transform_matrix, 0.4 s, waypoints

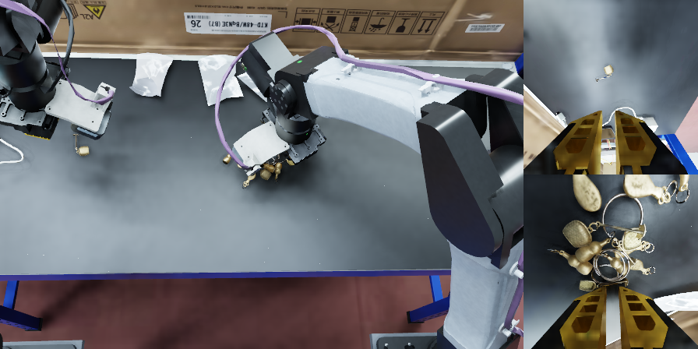R 351 -101 13, 17 -6 -98, 84 54 11, 11. L 343 271 90, 2 12 -99, -98 19 0, 12. Camera 0 3 704, 39 -7 -92, -2 -100 7
right matrix: -0.522 0.836 0.169 0.351 0.841 0.538 -0.061 -0.101 -0.142 0.110 -0.984 0.013; gripper: 0.011
left matrix: -0.187 -0.982 0.025 0.343 -0.975 0.189 0.117 0.271 -0.120 -0.002 -0.993 0.090; gripper: 0.012

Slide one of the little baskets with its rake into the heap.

right matrix: -0.531 0.844 0.079 0.323 0.837 0.537 -0.108 -0.096 -0.133 0.009 -0.991 -0.008
left matrix: -0.189 -0.982 0.022 0.342 -0.975 0.190 0.116 0.272 -0.118 0.000 -0.993 0.090; gripper: 0.011
